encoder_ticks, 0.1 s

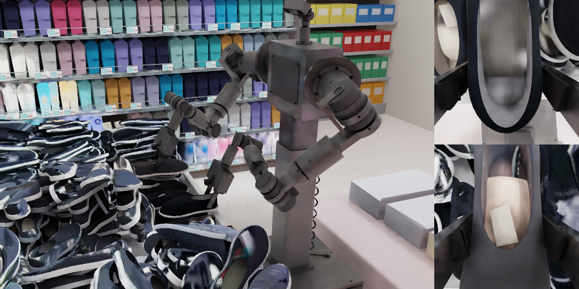R joints 137 -93 -102 -77 -12 102 22, 570 -161 293, 47 1 -88, 0 -100 -1, 52. L joints 44 89 -4 -86 -21 99 -94, 397 68 191, 44 -3 -90, -6 -100 0, 64. Camera 943 1675 1068, -32 -88 -34, -94 34 0
3608,995,884,1167,1915,3209,2301,52,2547,3059,2003,1069,1804,3178,975,64

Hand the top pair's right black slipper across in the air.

3596,998,882,1175,1916,3191,2307,11,2548,3058,2004,1069,1804,3177,975,23
